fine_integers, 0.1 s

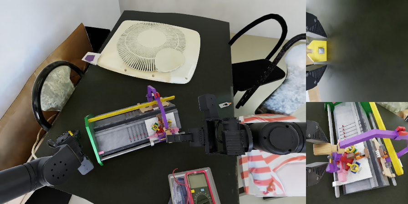R 397 -33 132, 37 50 -78, 17 -87 -47, 41. L 511 420 17, 63 38 -67, -52 86 0, 55. Camera 142 78 750, 57 -8 -82, -13 -99 0
39721,-3263,13201,-25594,-866,-5570,4059,51138,41957,1741,-6203,22401,2781,5542

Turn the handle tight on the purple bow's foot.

39469,-2649,13676,-27006,-1581,-6147,4125,51144,41950,1743,-6206,22409,2799,5618
